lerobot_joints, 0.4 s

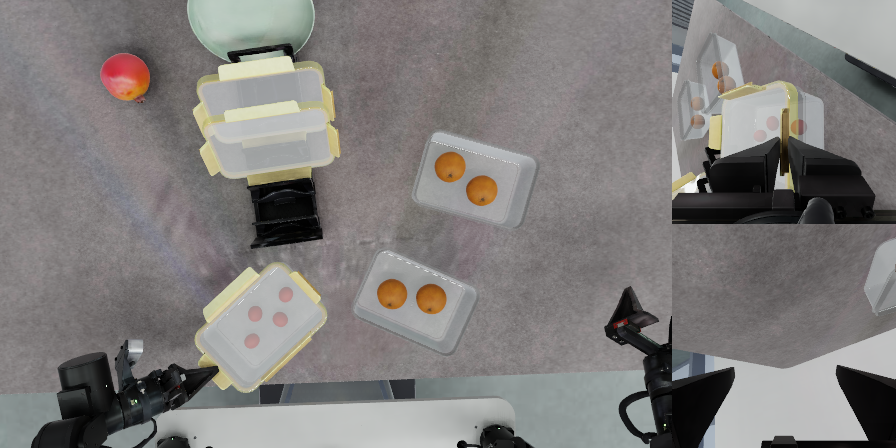R joints -38 65 50 -30 -12 5, 280 -471 177, 68 -26 -68, 52 82 21, 92. L joints 9 67 39 -61 49 -23, 183 196 104, 12 -75 -65, -47 53 -70, 8. Camera 447 -16 856, -4 0 -100, -3 -100 0
{"right_j1.pos": -37.8, "right_j2.pos": 65.0, "right_j3.pos": 50.0, "right_j4.pos": -29.7, "right_j5.pos": -12.0, "right_j6.pos": 4.8, "right_grip.pos": 100, "left_j1.pos": 8.6, "left_j2.pos": 66.9, "left_j3.pos": 39.3, "left_j4.pos": -61.0, "left_j5.pos": 48.8, "left_j6.pos": -23.0, "left_grip.pos": 8}

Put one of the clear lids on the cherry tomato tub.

{"right_j1.pos": -37.8, "right_j2.pos": 65.0, "right_j3.pos": 50.0, "right_j4.pos": -29.7, "right_j5.pos": -12.0, "right_j6.pos": 4.8, "right_grip.pos": 100, "left_j1.pos": 9.3, "left_j2.pos": 68.6, "left_j3.pos": 36.1, "left_j4.pos": -57.5, "left_j5.pos": 47.4, "left_j6.pos": -22.4, "left_grip.pos": 0}
